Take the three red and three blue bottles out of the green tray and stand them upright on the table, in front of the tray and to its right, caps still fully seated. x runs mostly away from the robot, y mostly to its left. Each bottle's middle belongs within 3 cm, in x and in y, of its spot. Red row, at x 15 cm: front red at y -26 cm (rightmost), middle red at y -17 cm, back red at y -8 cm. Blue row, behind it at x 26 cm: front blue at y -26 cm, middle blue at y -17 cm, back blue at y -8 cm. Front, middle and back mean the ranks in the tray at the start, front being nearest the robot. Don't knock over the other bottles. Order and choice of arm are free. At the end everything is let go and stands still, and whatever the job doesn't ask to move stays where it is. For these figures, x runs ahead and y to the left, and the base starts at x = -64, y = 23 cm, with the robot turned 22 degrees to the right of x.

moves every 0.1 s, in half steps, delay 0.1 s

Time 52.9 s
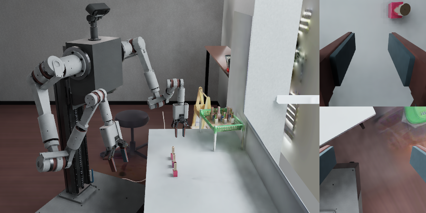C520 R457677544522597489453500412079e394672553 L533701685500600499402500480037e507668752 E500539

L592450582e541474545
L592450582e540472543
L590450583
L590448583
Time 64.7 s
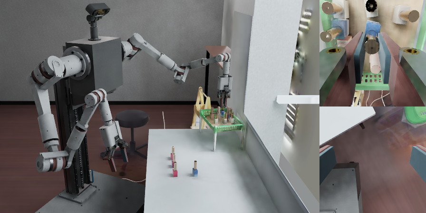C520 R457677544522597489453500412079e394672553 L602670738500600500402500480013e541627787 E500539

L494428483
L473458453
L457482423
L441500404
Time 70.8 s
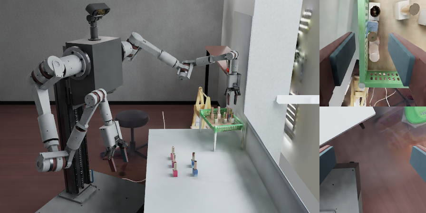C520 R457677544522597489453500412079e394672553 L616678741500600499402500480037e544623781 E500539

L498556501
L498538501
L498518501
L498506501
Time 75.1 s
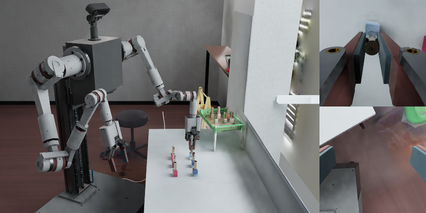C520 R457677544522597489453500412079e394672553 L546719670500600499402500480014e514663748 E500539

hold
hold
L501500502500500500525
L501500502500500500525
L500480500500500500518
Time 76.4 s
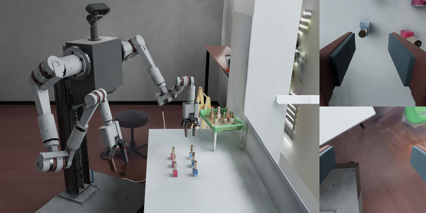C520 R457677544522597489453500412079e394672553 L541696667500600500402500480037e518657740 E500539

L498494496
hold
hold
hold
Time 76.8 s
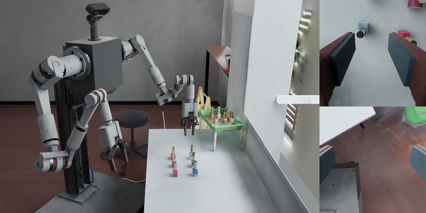C520 R457677544522597489453500412079e394672553 L541695667500600499402500480037e518657739 E500539

hold
hold
hold
hold
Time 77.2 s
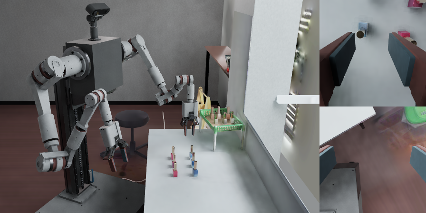C520 R457677544522597489453500412079e394672553 L541695667500600499402500480037e518657739 E500539

hold
hold
hold
hold
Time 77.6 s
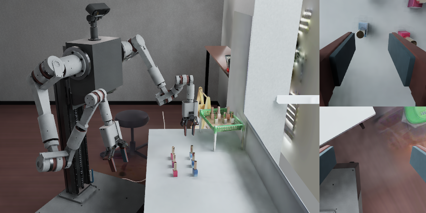C520 R457677544522597489453500412079e394672553 L541695667500600499402500480037e518657739 E500539

hold
hold
hold
hold
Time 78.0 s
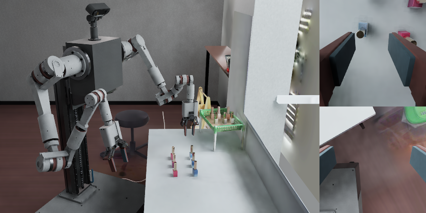C520 R457677544522597489453500412079e394672553 L541695667500600499402500480037e518657739 E500539

done
